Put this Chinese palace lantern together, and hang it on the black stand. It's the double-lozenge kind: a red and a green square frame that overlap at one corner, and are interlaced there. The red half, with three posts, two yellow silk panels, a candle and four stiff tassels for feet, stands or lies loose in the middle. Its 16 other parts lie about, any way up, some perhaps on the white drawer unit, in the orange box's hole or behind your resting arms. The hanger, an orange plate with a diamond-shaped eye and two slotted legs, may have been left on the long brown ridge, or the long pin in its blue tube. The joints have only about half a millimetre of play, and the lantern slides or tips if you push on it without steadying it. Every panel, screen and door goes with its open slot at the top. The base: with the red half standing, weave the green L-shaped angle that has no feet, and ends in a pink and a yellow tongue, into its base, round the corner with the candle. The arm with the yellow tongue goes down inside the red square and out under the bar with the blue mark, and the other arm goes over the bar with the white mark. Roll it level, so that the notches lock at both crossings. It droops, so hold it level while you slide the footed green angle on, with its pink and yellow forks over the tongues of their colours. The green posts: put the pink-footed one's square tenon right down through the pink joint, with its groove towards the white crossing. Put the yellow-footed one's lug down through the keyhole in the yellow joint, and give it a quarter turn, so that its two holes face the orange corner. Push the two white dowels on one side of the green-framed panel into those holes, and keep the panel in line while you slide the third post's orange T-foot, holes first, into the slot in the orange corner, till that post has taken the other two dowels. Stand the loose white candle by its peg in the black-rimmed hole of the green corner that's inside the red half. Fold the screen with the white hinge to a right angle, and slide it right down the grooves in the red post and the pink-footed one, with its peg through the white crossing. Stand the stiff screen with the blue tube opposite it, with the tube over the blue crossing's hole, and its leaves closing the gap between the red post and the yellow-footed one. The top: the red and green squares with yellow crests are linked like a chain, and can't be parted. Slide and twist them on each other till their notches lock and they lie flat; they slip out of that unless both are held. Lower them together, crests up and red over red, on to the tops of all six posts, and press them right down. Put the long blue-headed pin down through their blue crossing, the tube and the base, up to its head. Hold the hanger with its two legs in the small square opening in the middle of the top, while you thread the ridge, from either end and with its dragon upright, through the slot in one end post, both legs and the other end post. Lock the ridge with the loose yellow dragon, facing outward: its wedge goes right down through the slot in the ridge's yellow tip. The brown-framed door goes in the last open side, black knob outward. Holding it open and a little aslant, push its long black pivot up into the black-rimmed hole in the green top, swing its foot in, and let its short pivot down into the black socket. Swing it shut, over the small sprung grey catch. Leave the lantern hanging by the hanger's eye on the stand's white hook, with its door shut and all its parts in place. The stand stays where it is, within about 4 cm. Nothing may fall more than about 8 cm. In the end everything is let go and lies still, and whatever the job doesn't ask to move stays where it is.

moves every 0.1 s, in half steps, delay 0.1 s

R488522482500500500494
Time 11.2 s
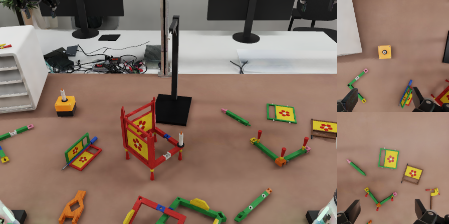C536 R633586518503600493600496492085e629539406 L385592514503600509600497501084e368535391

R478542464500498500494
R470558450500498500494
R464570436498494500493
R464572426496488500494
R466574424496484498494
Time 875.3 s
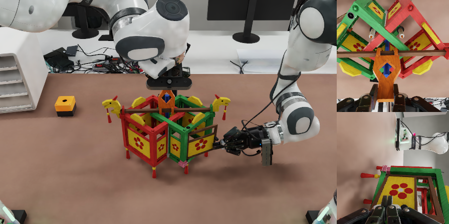C536 R539679442403520491480402496001e598550415 L498626456497587550400500495025e397539368

R486510520
R486508520496504500500
R486508520
R486508518
R486510518494502498500
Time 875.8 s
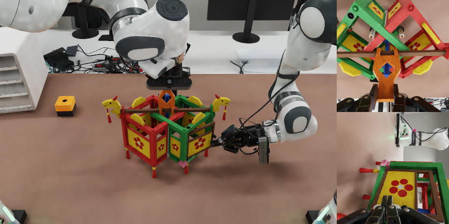C536 R538680444402520493480402496001e599551415 L498626456497587550400500495025e397539368

R484510518494502498500
R484510518
R482508518496502498500
R482510518
R482510518496502500500
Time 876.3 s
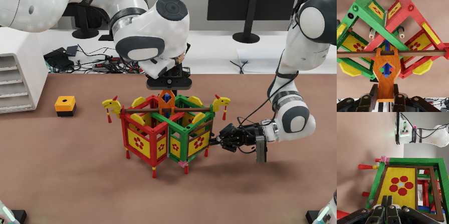C536 R536680447402521495479402497001e598551415 L498626456497587550400500495025e397539368

R482508518
R484510514
R488510510494500498500
R490510508494500498500
R490508506
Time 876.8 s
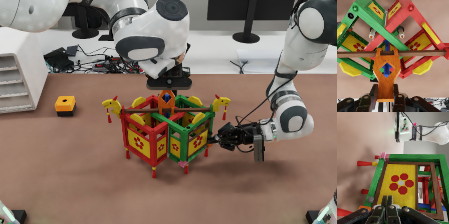C536 R535680449402521497480402497001e598551416 L498626456497587550400500495025e397539368

R490508504
R490506504
R490506504
R492506502
R496506502
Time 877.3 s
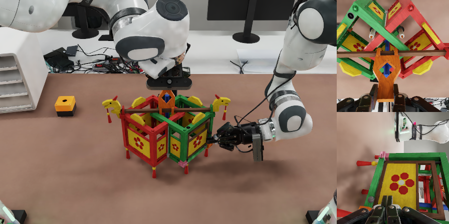C536 R534680449402521496479402499001e597551416 L498626456497587550400500495025e397539368

R498504500
hold
hold
hold
hold
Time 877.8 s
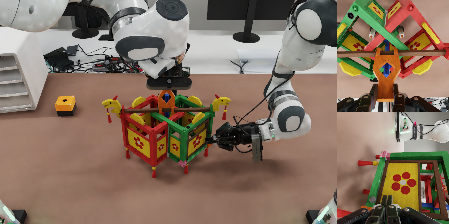C536 R534681449402521496479402499001e597552416 L498626456497587550400500495025e397539368

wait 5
R510496496
R522494492
R532494488
R542492482
R566482486
R586472488
R576468490
R584460494502498506500
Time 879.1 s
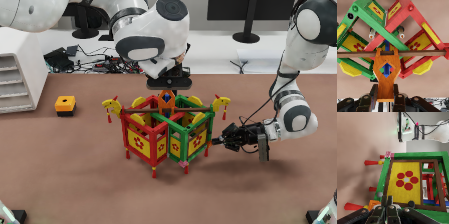C536 R541682450403523496477403500001e598552417 L498626456497587550400500495025e397539368

R588454492502498506500
R572456488502498506500
R574454490502500506500
R568454488502500506500
R566456486502498506500
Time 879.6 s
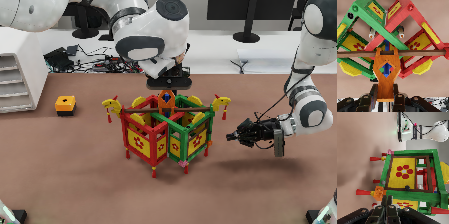C536 R554679452403523496477403500001e604550418 L498626456497587550400500495025e397539368

R550460486502498506500
R546464486502498506500
R540466484
R538468482
R536468482
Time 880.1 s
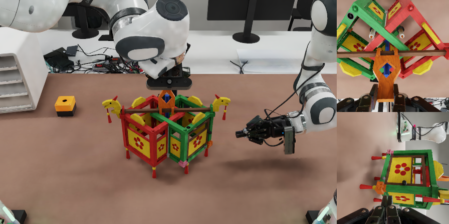C536 R562676454403523496477403499001e608549418 L498626456497587550400500495025e397539368

R532468484
R530468484
R530468484
R530468484
R526470484
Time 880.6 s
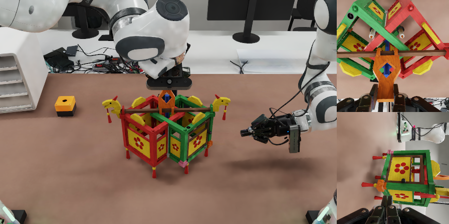C536 R566675454403523496477403499001e610548419 L498626456497587550400500495025e397539368

R520472484
R514474482
R510474480
R510474480
R510478486
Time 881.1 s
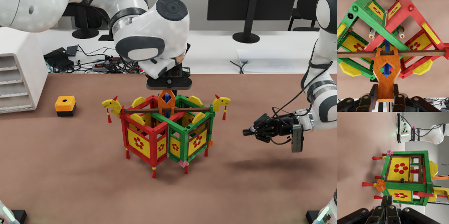C536 R568674454403523496477403499001e612548418 L498626456497587550400500495025e397539368

R508482490
R504490494e520490492
R500496496
R498502498
R496508500
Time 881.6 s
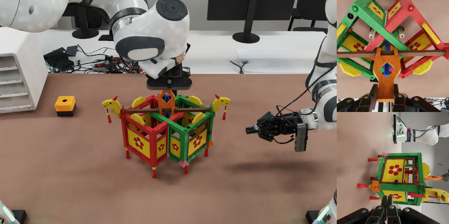C536 R570670452402520496480402499001e616545416 L498626456497587550400500495025e397539368

R496512500
R498512500
R500508502
R502506504
R502504506
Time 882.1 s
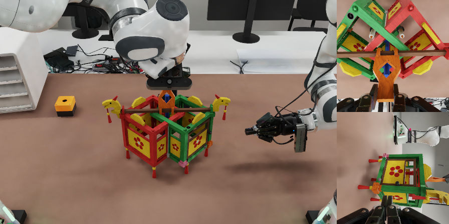C536 R569671451402521495479402499001e616545416 L498626456497587550400500495025e397539368

R502502506
R500502504
R500502504
R498502504
R498502504
R498502504
R500504502
hold
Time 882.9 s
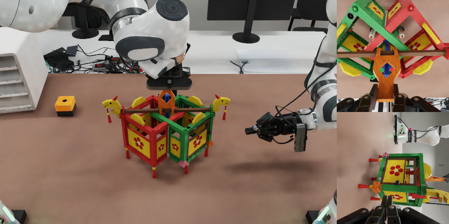C536 R569671452402521496479402499001e616545416 L498626456497587550400500495025e397539368

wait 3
L502500500
L504500500
L506500500
L506496500
L504490500
L504486498
R498496502 L504482498
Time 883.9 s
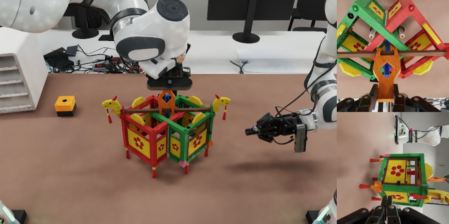C536 R570672452402521496479402499001e616546417 L499626456497587550400500495025e398539367

R498496502 L504474498
R498496500 L504466498
L502458498
L502450498
L502442498
L502436498
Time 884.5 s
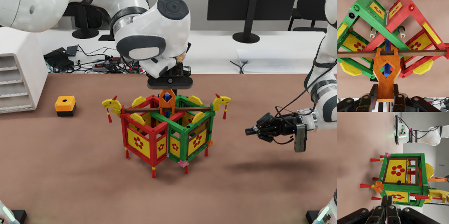C536 R569672452402521495479402499001e616546417 L499625456497586550400500495025e398539367

L502438500
L504444502
L504450502
L504454502
L502456502
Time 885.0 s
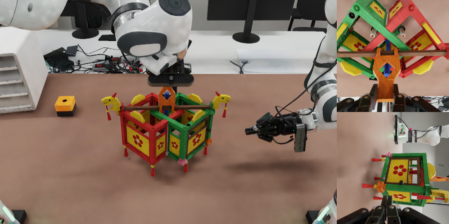C536 R569672452402521496479402499001e616546417 L499623456496586550400499494025e397539367

L502456502
L504460502
L502470502
L500484502
L498496502
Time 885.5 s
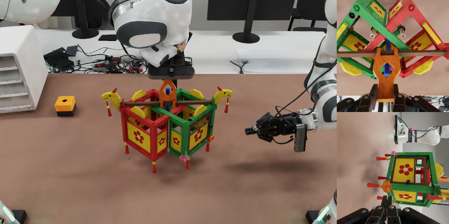C536 R569672452402521496479402499001e616546417 L499617456498587549400500494025e395539369

L498502502
L498504502
L500506500
L500508500
L500508500
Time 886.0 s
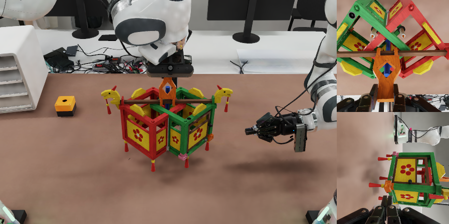C536 R569672452402521496479402499001e616546417 L499616456498587549400500496025e394538370

L500506502
L502504502
hold
L504500502
L504500502
L504494508
L504488514
L502480522502502498490
L502470532
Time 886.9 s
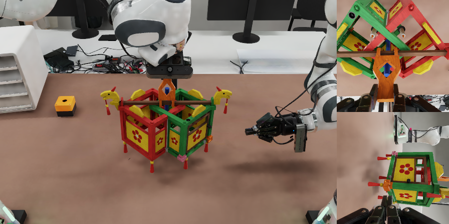C536 R569672452402521496479402499001e615546417 L499617456497587549400499496025e394538370

L502458542502504498490
L502450550502506500490
L504444556500510500490
L502442558500510500490
L504442560498510500490
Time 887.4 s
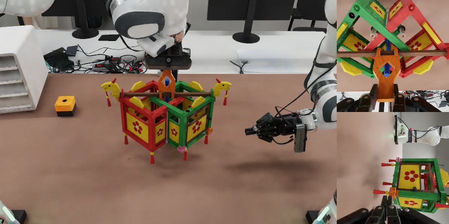C536 R569672452402521496479402499001e615546417 L498612462498586551400500497025e395538371

L506444560498512500490
L508446562496512500490
L508450562494512498490
L510454564494512498490
L512456568496512498490
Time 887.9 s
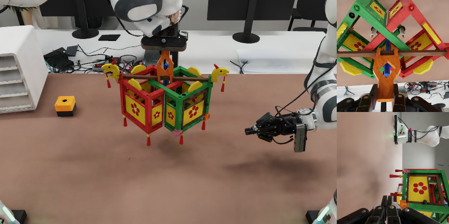C536 R569671452402521496479402499001e616546417 L497603474501586552400499503025e396538374

L514460570498512498490
L516464572498512498490
L518468572500510498490
L518472572500510498490
L518478552500508498490
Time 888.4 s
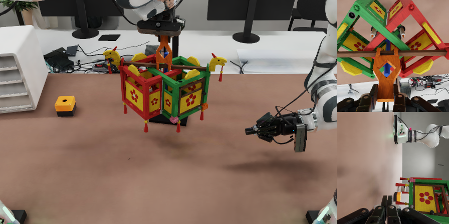C536 R569671452402521496479402499001e616546417 L496598487504586551401498510025e399540377

L520480548498508498490
L520482542498508496490
L520480540498506496490
L518480538498506496490
L518482536498506494490
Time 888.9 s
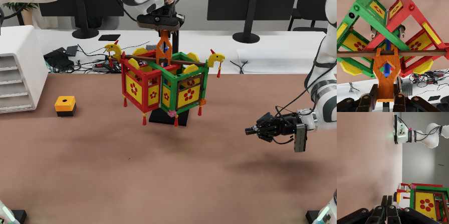C536 R569671452402521496479402499001e616546417 L496597494504586551401497513025e404542379

L518482532498506494490
L518482530498506494490
L516482528498506494490
L516482528498506494490
L518482526498506492490
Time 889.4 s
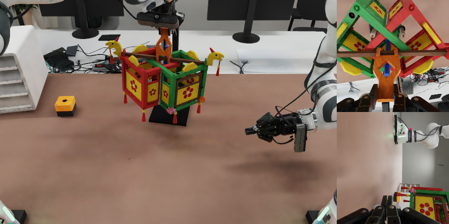C536 R569671452402521496479402499001e616546417 L496597498504586551401496515025e406544381

L518482522498504492490
L518482516498504492490
L518482512498504492490
L518482510498504492490
L516482510498504492490
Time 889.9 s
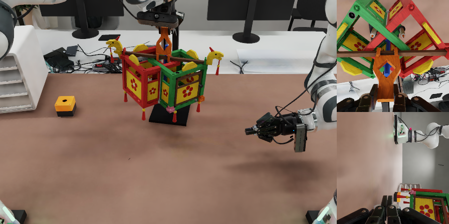C536 R569671452402521496479402499001e616546417 L497597500504586551401496515025e407544381

L516482510498504492490
L514484510498502494490
L510488508
L506494504
hold
